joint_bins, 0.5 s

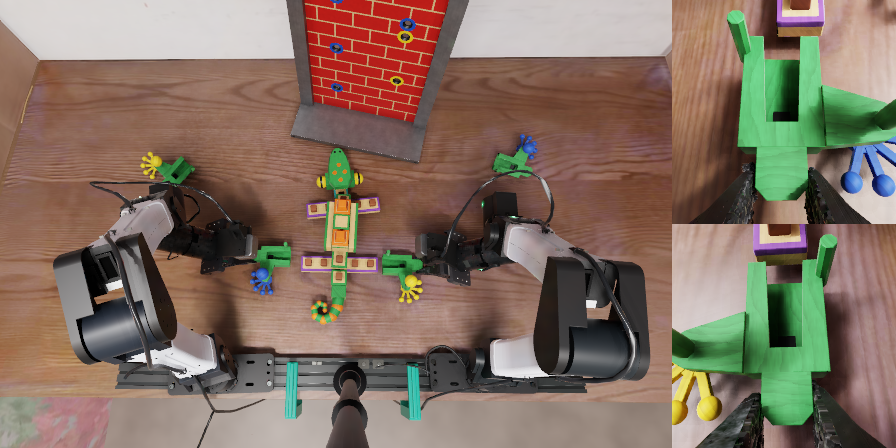R joints -4 91 35 -36 -46 -94, 210 -148 32, 2 70 -71, 100 -3 0, 22. L joints 16 97 47 -55 41 114, 229 205 47, 1 -67 -74, -100 3 -3, 21. Camera 0 21 873, 34 1 -94, 0 -100 -1

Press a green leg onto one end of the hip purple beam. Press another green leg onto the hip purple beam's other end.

128 128 128 128 128 128 28 126 133 123 141 128 125 29
